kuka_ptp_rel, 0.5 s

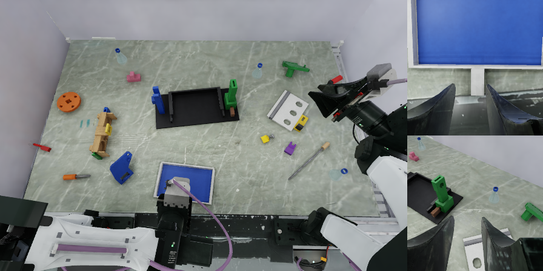R joints -24 70 30 38 -64 -1, 339 -295 233, 78 63 0, 63 -78 0, 33. L joints -98 90 43 -47 -44 -92, 63 78 35, 69 -4 -72, -10 -99 -5, 36. Camera 1 -1 720, 39 1 -92, 1 -100 0

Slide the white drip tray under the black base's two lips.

R: GRIP(33.5)
L: PTP_REL {A1 1.24, A2 1.21, A3 -1.54, A4 3.96, A5 0.05, A6 2.03}
L: GRIP(36.0)
